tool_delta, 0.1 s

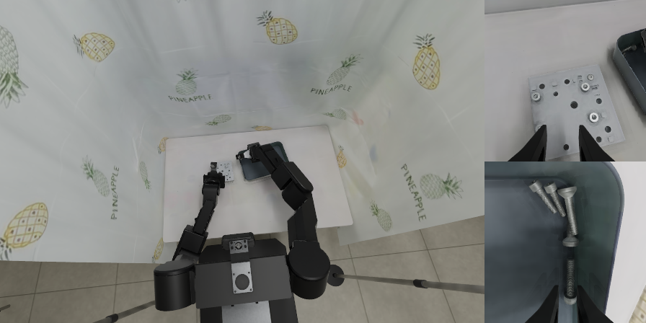R 43 1257 593, -10 91 40, -23 -41 88, 14. L -147 1161 435, 5 67 74, 100 0 -7, 25. Camera 1292, -1 92 40, 100 2 0

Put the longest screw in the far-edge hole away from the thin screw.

R497499502500499500499 L501500500500501500501
